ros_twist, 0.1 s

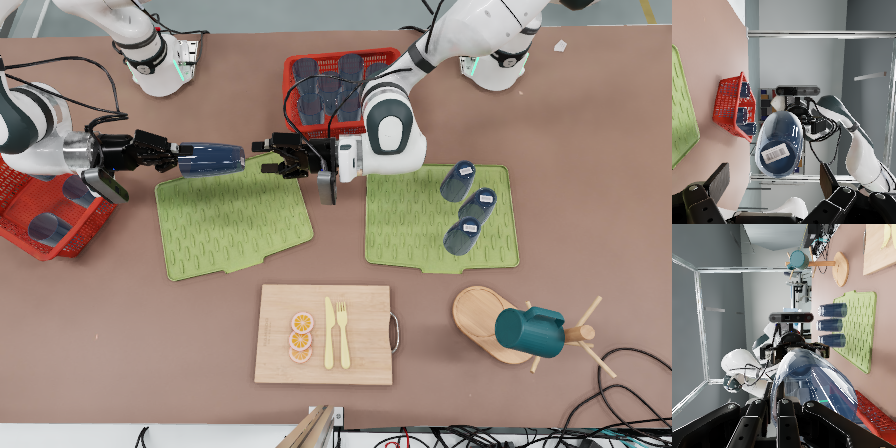R 461 -265 332, -2 100 -3, 0 -3 -100, 8. L 457 -132 295, 2 -100 0, 0 0 100, 90. Camera 891 64 1040, -35 -3 -93, 0 100 -3

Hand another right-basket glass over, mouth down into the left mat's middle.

right_twist: {linear: {x: 0.000, y: 0.000, z: 0.000}, angular: {x: 0.00, y: 0.00, z: 0.00}}
right_gripper: {position: 0.000}
left_twist: {linear: {x: 0.003, y: -0.028, z: 0.005}, angular: {x: -0.02, y: 0.02, z: -0.04}}
left_gripper: {position: 0.090}
